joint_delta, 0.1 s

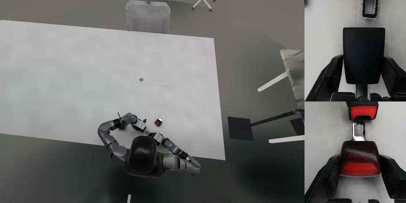R joints 0 -54 42 -35 25 22 9, 160 -33 20, 37 73 -58, 89 -46 -1, 50. L joints -69 59 -81 -8 -20 17 -57, 219 71 22, -18 -38 -91, -91 41 1, 49. Camera 25 -26 1066, 38 3 -93, 10 -99 1

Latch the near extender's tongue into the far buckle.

R491508506509495504502458 L506510498499507480499457
